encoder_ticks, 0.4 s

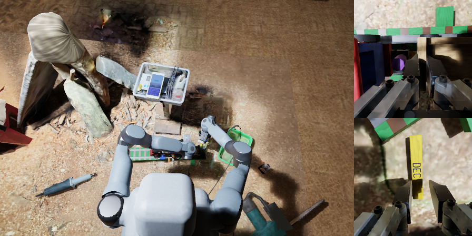R joints -7 66 -65 47 -37 30 -48, 518 -223 33, 1 0 -100, 41 91 0, 23. L joints 171 87 -89 -80 -152 -8 -57, 405 -80 122, 24 1 -97, 3 -100 0, 8. Camera 25 -30 1568, 40 1 -92, 3 -100 0
1972,2793,1310,2578,1624,2393,1505,23,3998,3042,1041,1136,323,1953,1399,8

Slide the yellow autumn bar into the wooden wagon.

1957,2826,1302,2515,1610,2406,1534,24,3998,3042,1041,1136,323,1953,1399,0
